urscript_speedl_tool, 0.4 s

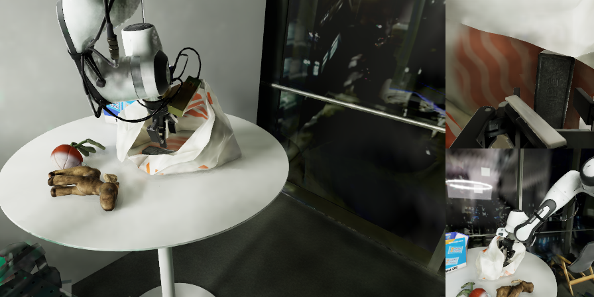R -154 389 822, 9 94 32, -29 33 -90, 62. Camera 481, 2 45 89, 100 -3 0

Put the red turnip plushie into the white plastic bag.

speedl(in_tool([0.027, 0.009, -0.143, 0.16, 0.23, 0.65]), a=5)
rq_move(0)
